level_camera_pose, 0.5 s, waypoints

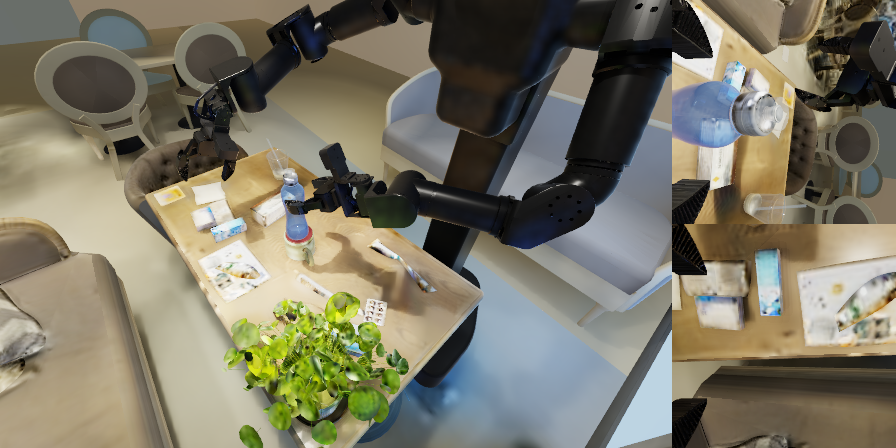R -403 516 729, -39 91 -9, -74 -38 -56, 105. L -107 500 650, -74 39 55, 59 0 80, 105. Camera 752, 0 69 72, 100 0 0
R399629432461591491426462444105 L473625412426539555559500580105

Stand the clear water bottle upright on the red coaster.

L478622409426539555559499580105
